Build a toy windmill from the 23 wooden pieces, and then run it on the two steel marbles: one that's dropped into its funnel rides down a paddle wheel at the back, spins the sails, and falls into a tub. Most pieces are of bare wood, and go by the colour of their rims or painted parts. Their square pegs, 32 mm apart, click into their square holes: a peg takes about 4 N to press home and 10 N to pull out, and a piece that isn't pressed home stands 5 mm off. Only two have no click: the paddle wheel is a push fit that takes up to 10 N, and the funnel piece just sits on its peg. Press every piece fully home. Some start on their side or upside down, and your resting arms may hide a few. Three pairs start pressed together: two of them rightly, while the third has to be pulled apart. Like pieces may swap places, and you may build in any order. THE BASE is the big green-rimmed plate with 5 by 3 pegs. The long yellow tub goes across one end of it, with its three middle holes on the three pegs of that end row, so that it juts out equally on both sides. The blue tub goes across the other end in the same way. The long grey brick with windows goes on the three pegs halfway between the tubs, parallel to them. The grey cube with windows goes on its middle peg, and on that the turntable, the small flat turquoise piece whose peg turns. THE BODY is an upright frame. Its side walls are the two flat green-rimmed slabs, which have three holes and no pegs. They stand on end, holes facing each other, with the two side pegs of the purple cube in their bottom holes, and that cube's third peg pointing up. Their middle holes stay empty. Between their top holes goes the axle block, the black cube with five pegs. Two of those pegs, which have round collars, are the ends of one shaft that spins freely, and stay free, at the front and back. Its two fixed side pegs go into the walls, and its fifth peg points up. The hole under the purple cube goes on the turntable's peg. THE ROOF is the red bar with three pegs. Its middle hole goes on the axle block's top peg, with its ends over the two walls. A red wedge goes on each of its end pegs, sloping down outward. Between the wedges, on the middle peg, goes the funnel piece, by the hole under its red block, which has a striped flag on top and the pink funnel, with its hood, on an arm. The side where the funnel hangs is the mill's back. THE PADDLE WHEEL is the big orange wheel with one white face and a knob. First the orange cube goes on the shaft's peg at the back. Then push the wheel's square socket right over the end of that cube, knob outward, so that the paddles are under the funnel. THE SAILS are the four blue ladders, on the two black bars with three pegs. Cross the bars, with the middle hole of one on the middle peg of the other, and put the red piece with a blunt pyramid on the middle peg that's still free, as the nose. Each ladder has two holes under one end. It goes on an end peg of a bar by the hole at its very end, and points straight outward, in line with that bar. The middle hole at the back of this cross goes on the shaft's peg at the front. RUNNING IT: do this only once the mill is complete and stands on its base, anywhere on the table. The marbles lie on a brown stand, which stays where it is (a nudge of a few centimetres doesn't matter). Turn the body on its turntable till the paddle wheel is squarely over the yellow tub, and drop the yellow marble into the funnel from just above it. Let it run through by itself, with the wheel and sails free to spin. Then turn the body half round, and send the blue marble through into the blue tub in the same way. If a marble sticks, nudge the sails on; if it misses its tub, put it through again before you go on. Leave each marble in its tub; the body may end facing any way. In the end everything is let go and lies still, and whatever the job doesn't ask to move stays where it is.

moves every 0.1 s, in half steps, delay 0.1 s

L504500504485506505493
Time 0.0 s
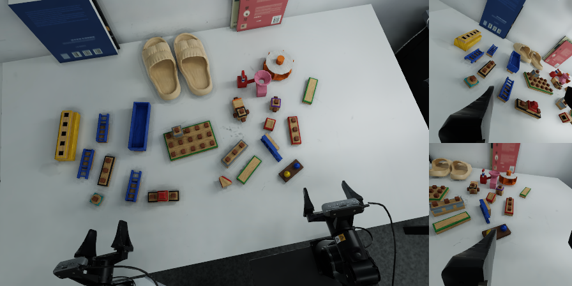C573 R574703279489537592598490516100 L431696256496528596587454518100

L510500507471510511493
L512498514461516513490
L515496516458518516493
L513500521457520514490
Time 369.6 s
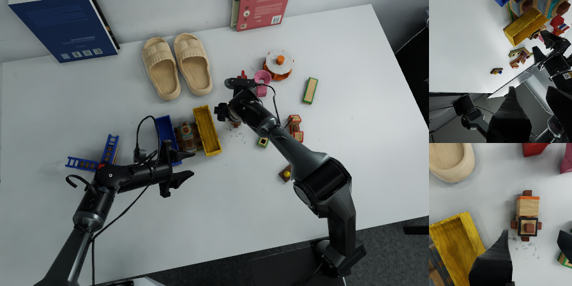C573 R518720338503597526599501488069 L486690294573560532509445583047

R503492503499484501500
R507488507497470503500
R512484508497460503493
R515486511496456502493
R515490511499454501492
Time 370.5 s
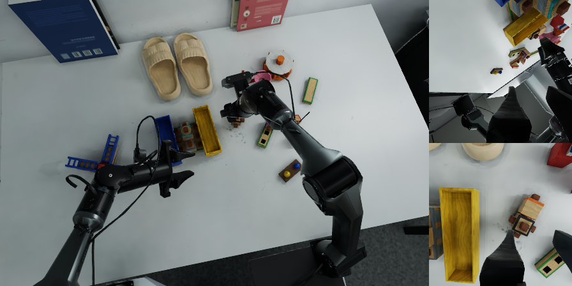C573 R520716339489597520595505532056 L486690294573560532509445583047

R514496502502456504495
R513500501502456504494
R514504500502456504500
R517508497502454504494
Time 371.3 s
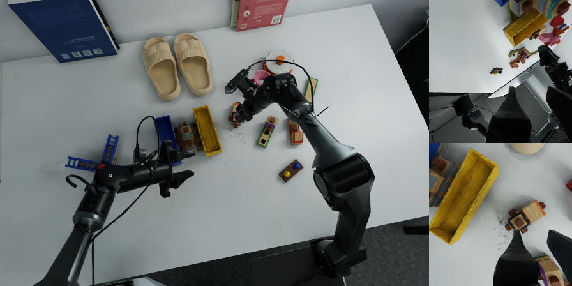C573 R523714339471595513565509576040 L486690294573560532509445583047

R517518491506456508500
R517520491506458511500
R517520491508458512500
R517520494508460512500
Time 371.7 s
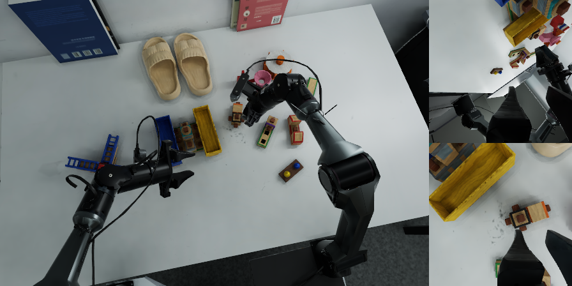C573 R524715339464593510546509588036 L486690294573560532509445583047

R515522492509462511500
R512520492506472508500
R512526490505474510500
R514528491505474510500
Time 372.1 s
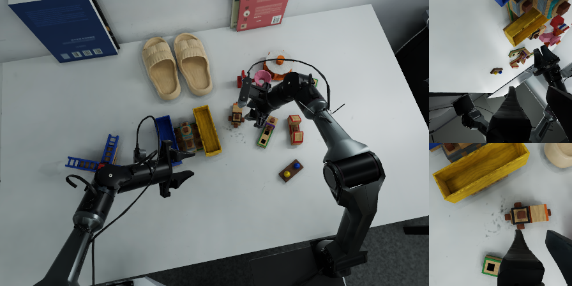C573 R526716339456589508525504597036 L486690294573560532509445583047

R514528491505476510500
R511526491500486506500
R508524491494494503500
R505522491493500502500
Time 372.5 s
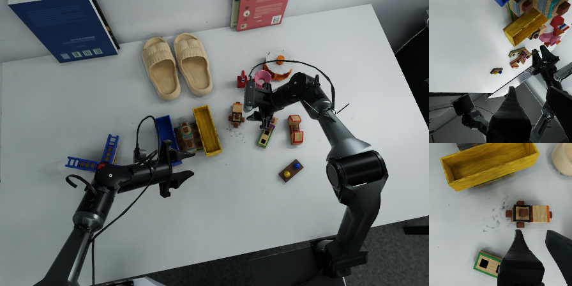C573 R527717338450586507511499599036 L486690294573560532509445583047

R505520491492502500500
R505520494494502500500
R507520493494502500500
R505516494494502500500
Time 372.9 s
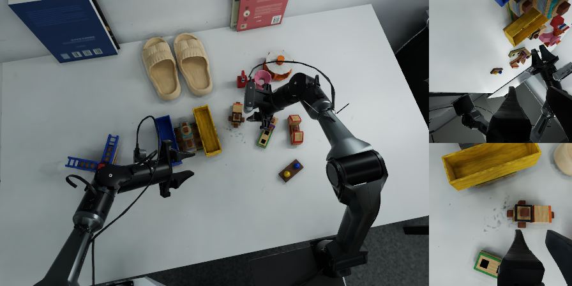C573 R528718338450586505510500599036 L486690294573560532509445583047

R504510498
R503504500
hold
hold
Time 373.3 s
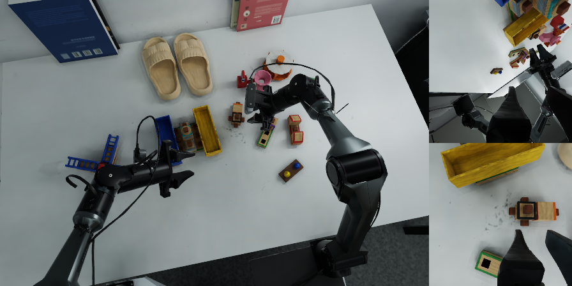C573 R528720337450586504511502599036 L486690294573560532509445583047

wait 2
R489520500
R480540501
R477548504
R479548505
R480538504
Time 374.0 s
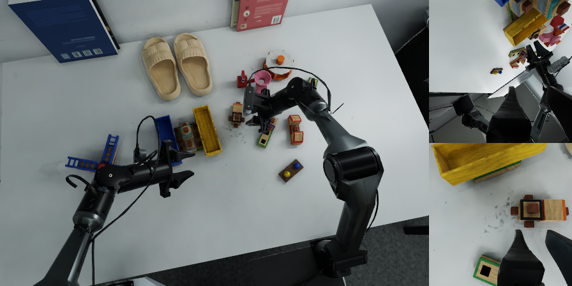C573 R527725337450586503512504599036 L486690294573560532509445583047

R482530505
R486518503
R489508503
R493502502503498500464
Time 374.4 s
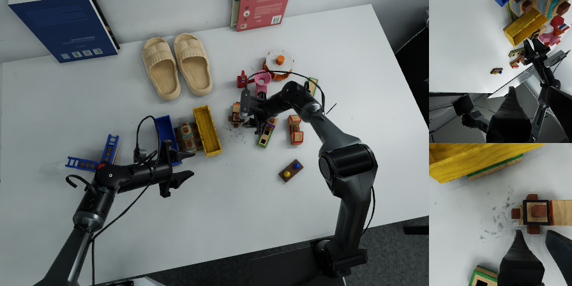C573 R525730337450586504512503599036 L486690294573560532509445583047

R493500502503498500464
R493502502503498500480
R493500502503498500488
R494500500503498500488
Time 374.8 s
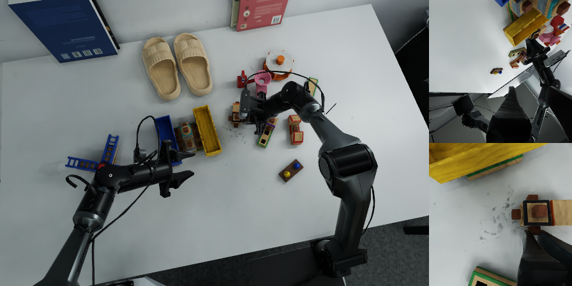C573 R525730337450586504512503599013 L486690294573560532509445583047

R496500499500500500488
R497482500
R499464499
R500448500
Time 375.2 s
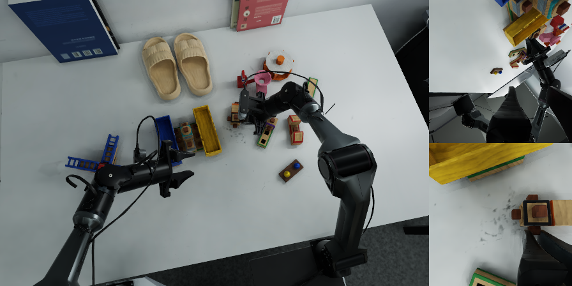C573 R524730337449586504512503599013 L486690294573560532509445583047

R501434501
R503444503
R503462503
R504478501
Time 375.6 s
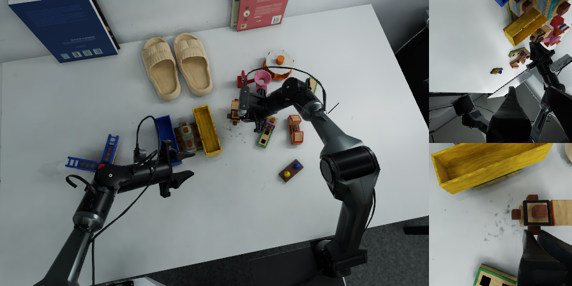C573 R524724337449586503512503599013 L486690294573560532509445583047

R504482501
R503484503
R503488503
R501494501
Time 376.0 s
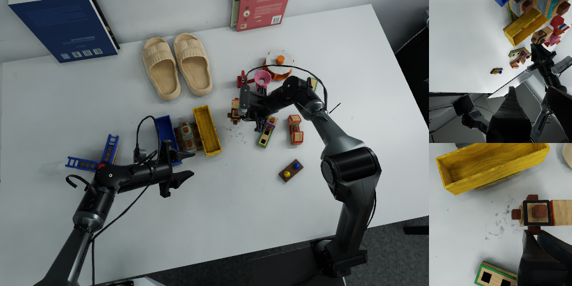C573 R524722337449586504512503599013 L486690294573560532509445583047

hold
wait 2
R502492489507490487490
R505486474510482474490
R507482466514478464490
